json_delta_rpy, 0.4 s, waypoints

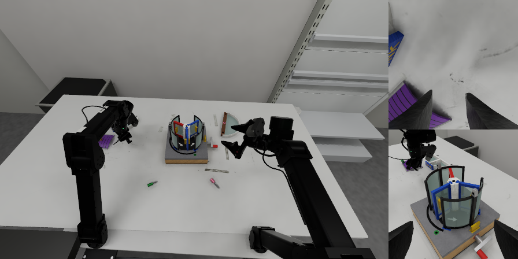R 325 -177 255, 51 78 -38, 84 -55 -1, 87. L 444 349 47, 7 30 -95, -73 -63 -25, 34. Camera -59 -33 739, 64 -1 -77, 2 -100 3

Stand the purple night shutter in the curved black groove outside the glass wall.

{"right": {"position": {"x": 0.0, "y": 0.0, "z": -0.3}, "rotation": {"roll": 0.0, "pitch": 0.0, "yaw": -0.1}, "grip": 1.00}, "left": {"position": {"x": -2.1, "y": 39.1, "z": 16.7}, "rotation": {"roll": 13.5, "pitch": 13.0, "yaw": -19.3}}}
